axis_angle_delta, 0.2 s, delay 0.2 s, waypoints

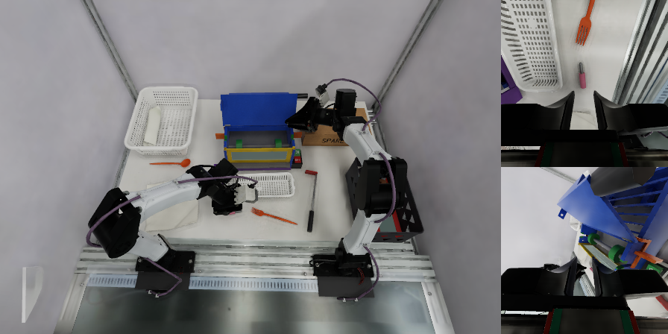R 449 -124 235, 41 86 -29, 24 -41 -88, 30. L 182 100 68, 3 -39 -92, -100 -8 1, 39. Camera -171 2 960, 51 2 -86, 3 -100 0

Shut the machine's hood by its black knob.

right position: 2.1 -2.8 3.4; rotation: 0.33 0.63 -0.70 22.2; gripper: 3.0
left position: 0.0 0.0 0.1; rotation: 0.14 0.91 -0.39 0.4; gripper: 3.9
